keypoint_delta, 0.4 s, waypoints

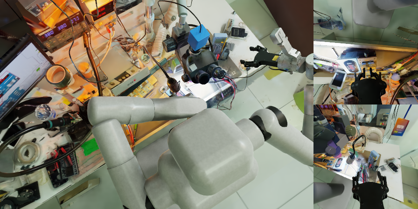R 389 899 447, -65 60 47, 61 3 79, 70. L 65 1050 270, -22 94 26, -77 0 -64, 18. Camera 1131, 0 97 25, 100 0 0

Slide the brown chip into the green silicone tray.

L500508499496500497503500503
